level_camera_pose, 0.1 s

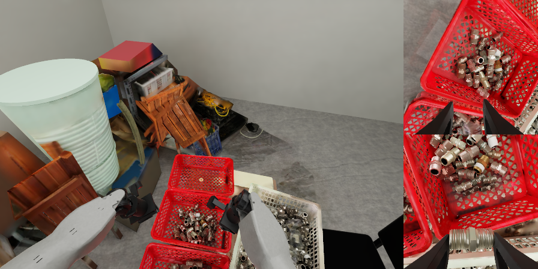R 95 781 358, -26 96 14, 45 -1 89, 44. L -184 742 382, 33 89 30, 85 -42 33, 30. Base. Camera 968, 0 66 75, 100 0 0
R524695339474596514545499589044 L454685346533589530585458533030 B500500500

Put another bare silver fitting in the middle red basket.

R519694342473595514543499590039 L449685345531590531585460534031 B500500501
